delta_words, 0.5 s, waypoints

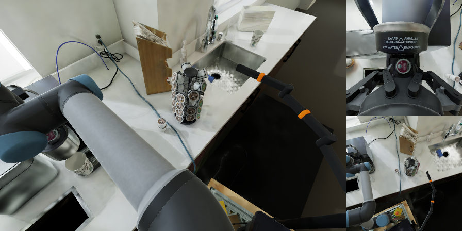R -438 493 271, -20 96 19, 70 0 72, 60. Camera 817, 0 82 58, 100 0 0

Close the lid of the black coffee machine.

R right 5 up 83 near 5 tipaway 0 open 1
